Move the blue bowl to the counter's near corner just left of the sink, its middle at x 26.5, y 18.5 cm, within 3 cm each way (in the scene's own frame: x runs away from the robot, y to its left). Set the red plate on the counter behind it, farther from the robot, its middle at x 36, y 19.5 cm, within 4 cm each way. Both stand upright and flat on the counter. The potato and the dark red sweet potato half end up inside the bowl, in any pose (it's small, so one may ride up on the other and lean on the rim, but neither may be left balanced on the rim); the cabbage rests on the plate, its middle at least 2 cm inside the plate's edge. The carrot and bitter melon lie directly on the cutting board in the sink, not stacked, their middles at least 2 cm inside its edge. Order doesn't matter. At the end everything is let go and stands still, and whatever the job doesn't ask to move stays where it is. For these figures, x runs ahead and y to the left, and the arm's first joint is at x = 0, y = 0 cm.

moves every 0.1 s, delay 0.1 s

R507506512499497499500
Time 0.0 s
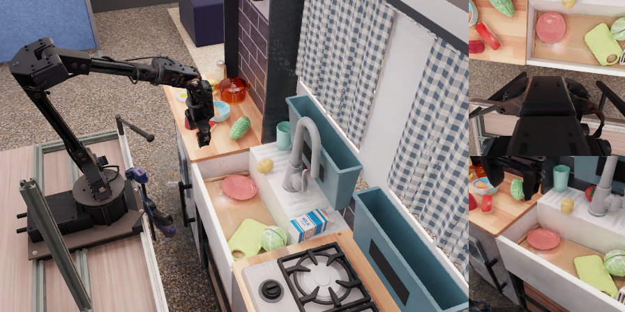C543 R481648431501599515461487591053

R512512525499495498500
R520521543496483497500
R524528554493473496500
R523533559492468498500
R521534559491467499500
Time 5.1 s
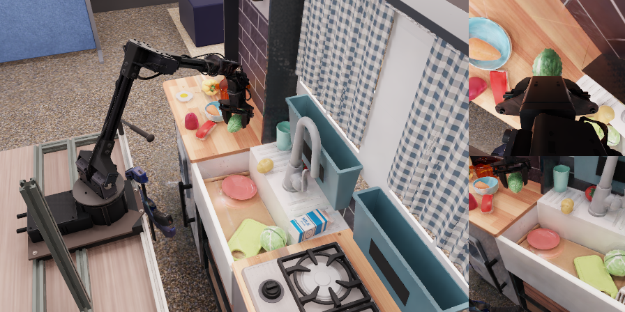C543 R501673471504600499411504546043

R490512439498513501490
R494514430497517501490
R498515428497519501490
R503519427497521502490
R507522427496522503490
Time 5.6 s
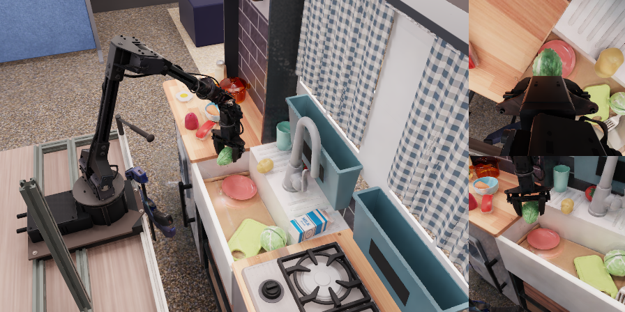C543 R498680440500600496425503567043

R516522430496523501490
R522522433496523500490
R522524442496521501490
R521526450496520501490
R515527468497514501490
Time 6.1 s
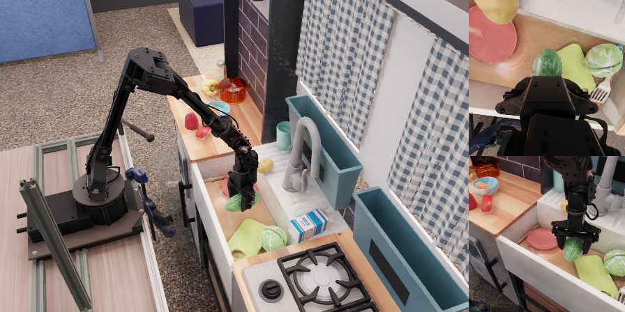C543 R507690412496599490453507588043

R509527480498510500490
R503523490499505500490
R501518495
R501510497500501500514
R500505497500501500511
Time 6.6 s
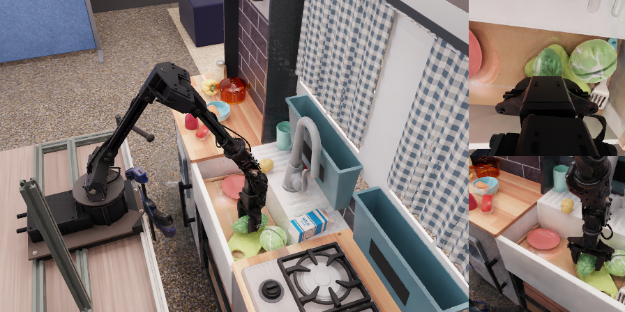C543 R509698408495599489460508591044

R500503497500500500508
R501503497
R501502497
R501502497
R500502498
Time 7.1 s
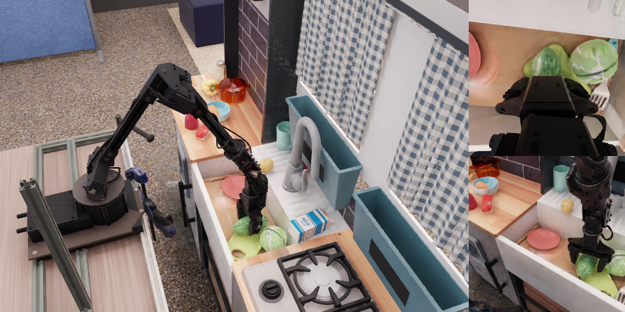C543 R509698408495599489461508592052

hold
hold
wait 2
R497485504500500501500
R494471508500500502500
R492462518505502502470
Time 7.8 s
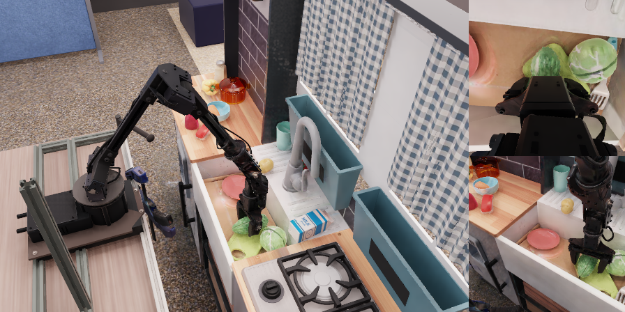C543 R509695407494599488461509592052

R491459527510505502470
R492480536519511505482
R493500541527515507500
R497520538526515508500
R499535536524514510500
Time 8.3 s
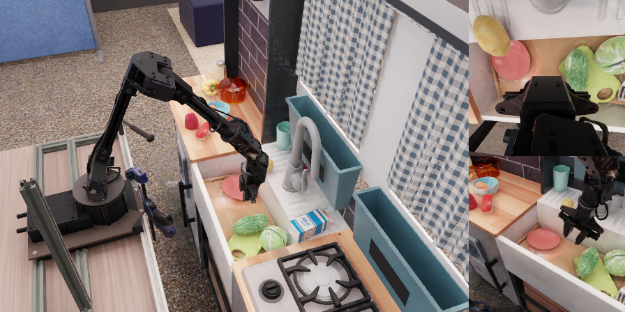C543 R507687424489596526483472594023

R499536530515508508500
R499530524506503504500
R498515516503500502500
R497505509
R499500506
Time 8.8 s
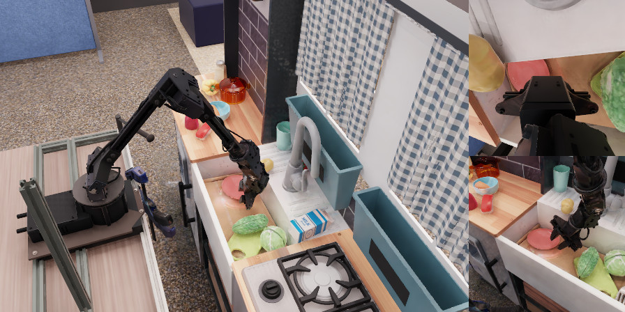C543 R507699432484590541494458590023

R500499505
R500499505
R499499504
R499500503
R499500501
R500500501
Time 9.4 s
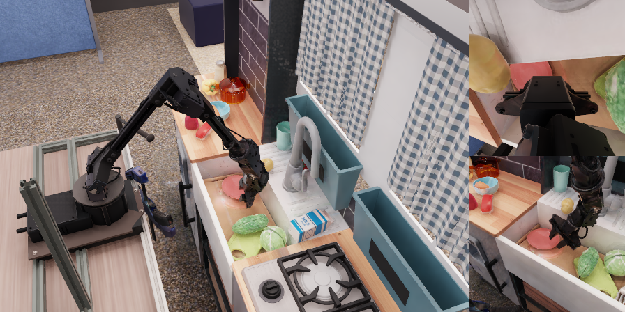C543 R507699433484590541493457590023

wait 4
R498506503
R497512505
R497513505
R498512505
R499509504
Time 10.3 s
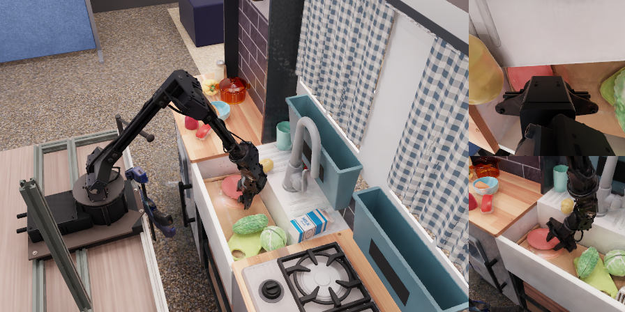C543 R506703435484589542494457590023

R499507503
R501505498500500499491
R503503493500501499491
R503503492499502500489
R503503492499501500493
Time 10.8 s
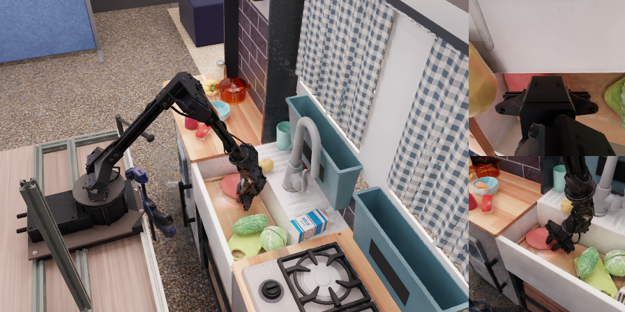C543 R506705436484589542493457590011

R501502494500501500489
R502501496500501499490
R501502495499501500491
R501502496
R501502496
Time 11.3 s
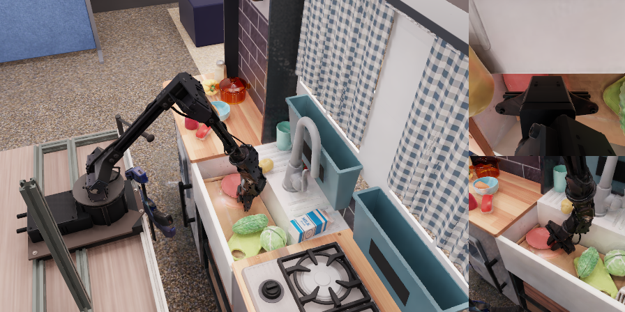C543 R506705436484589542492456590010

R499493494500500500491
R496484494500499501491
R496477495
R499473494
R497475496499501501494
R497478496499501501495
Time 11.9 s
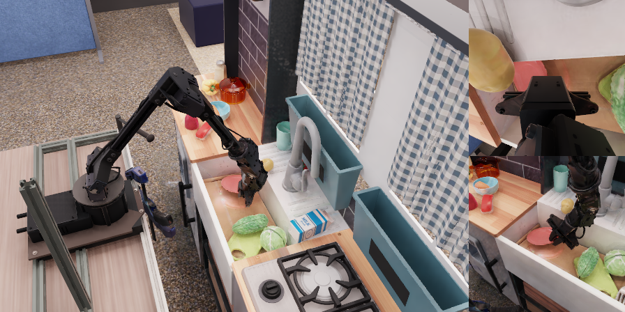C543 R506697434485590541492457590006

R498487497500500501495
R498494498
R497498498
R497498498
R498498498
R498498498
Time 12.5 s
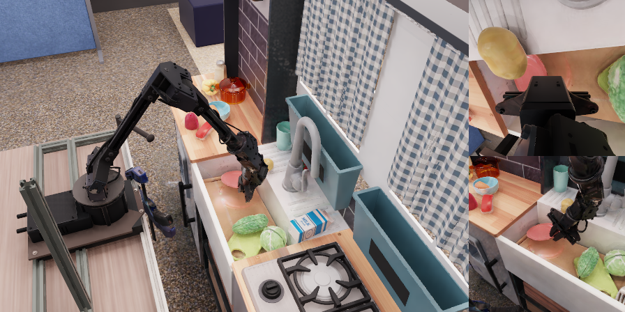C543 R506694434484590541492457590006

R498498499
R498499499
hold
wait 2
R496490497
R492481494
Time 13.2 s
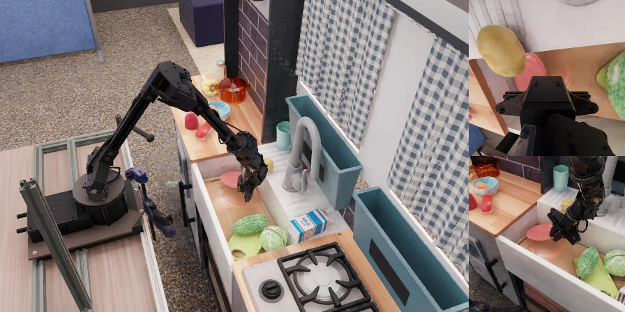C543 R505693433483590541492457590006

R487465494501501499495
R483454495502501498495
R482449505503500497495
R483450515504499497495
R491461527506498497495
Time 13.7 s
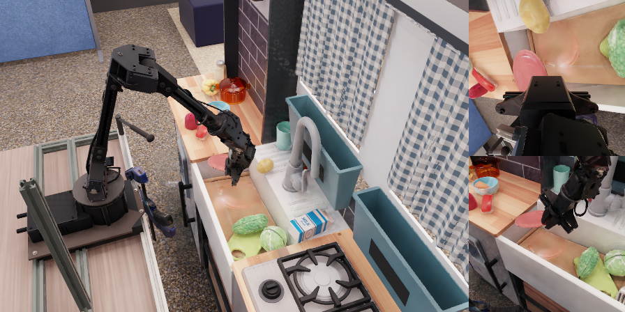C543 R497671432485588545495454589006

R498470536507499496495
R506488544506499496495
R510501549506499497495
R518513551506499497495
R520526549506498498495
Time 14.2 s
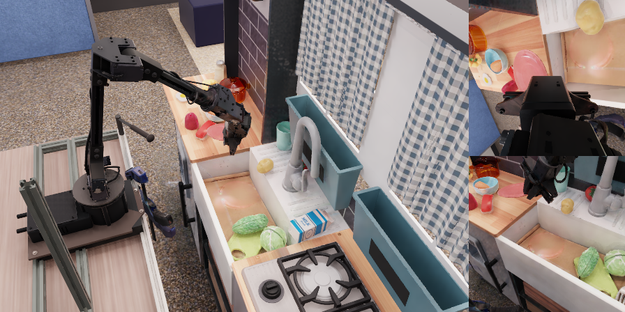C543 R499666450488584553493446584006

R520530541505499499495
R518532532504499499495
R512528522
R507525513
R503519508
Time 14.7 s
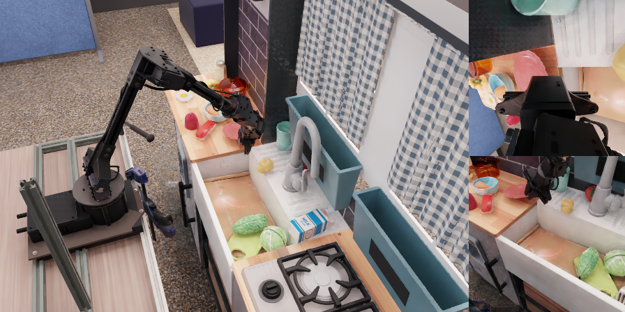C543 R507679462488581558494442581006

R502513506
R499506508500499500514
R498500509500498500512
R497501508500498500508
R499500507
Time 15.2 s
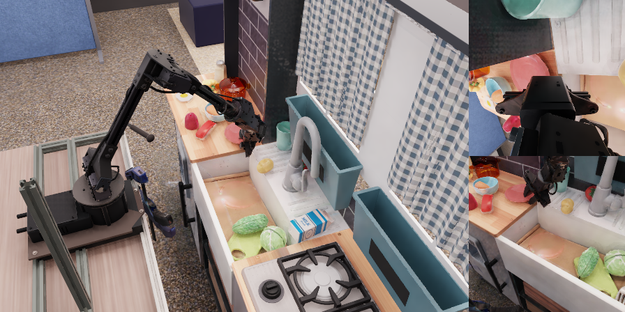C543 R507681464488580559493440580016

R500500505
R500500505
R500500506
R501500505
R500500504
R500501502
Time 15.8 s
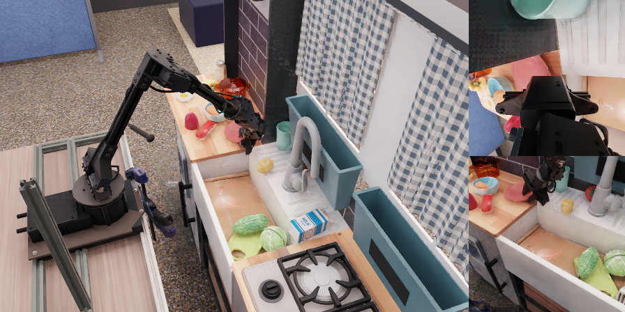C543 R507680465488580559492440580016

hold
hold
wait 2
R500495492499502501500
R500490486498503502500
R495482497492510507521
